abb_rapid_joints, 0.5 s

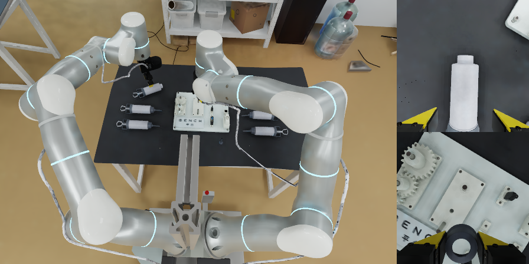R joints 51 -62 -26 92 -15 33 16, 623 -6 118, 0 1 -100, 50 -87 -1, 32. L joints -4 -51 10 61 40 17 50, 748 301 91, -1 0 -100, -88 -47 0, 58. Camera -95 20 1034, 49 0 -87, 4 -100 3
T_ROB_R: MoveAbsJ [51.0,-61.9,-25.5,92.5,-15.4,33.2,16.2], vmax, fine, tool0;
T_ROB_R: g_MoveTo 31.7;
T_ROB_L: MoveAbsJ [-3.6,-51.3,10.2,61.0,40.1,16.8,49.7], vmax, fine, tool0;
T_ROB_L: g_MoveTo 57.8;

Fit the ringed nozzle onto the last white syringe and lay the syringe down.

T_ROB_R: MoveAbsJ [57.1,-52.4,-28.2,110.7,-17.3,39.9,19.5], vmax, fine, tool0;
T_ROB_R: g_MoveTo 20.2;
T_ROB_L: g_MoveTo 58.4;
